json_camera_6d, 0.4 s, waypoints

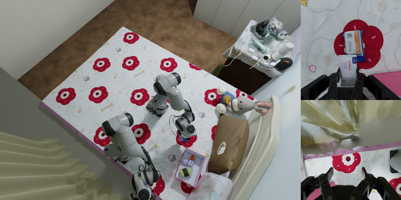R -36 714 1274, 0 41 91, -71 -64 29, 82. L 318 372 1601, -1 40 92, 79 57 -24, 44. Camera 1729, 0 -41 -91
{"right": {"position": [-0.036, 0.714, 1.274], "rotation": [-0.702, 0.649, -0.294, -0.712, -0.640, 0.289], "gripper": 0.082}, "left": {"position": [0.318, 0.372, 1.601], "rotation": [0.619, -0.717, 0.322, 0.786, 0.571, -0.238], "gripper": 0.044}}

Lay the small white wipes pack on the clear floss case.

{"right": {"position": [-0.037, 0.715, 1.274], "rotation": [-0.699, 0.654, -0.289, -0.715, -0.638, 0.287], "gripper": 0.082}, "left": {"position": [0.362, 0.347, 1.619], "rotation": [0.516, -0.784, 0.345, 0.857, 0.473, -0.204], "gripper": 0.003}}
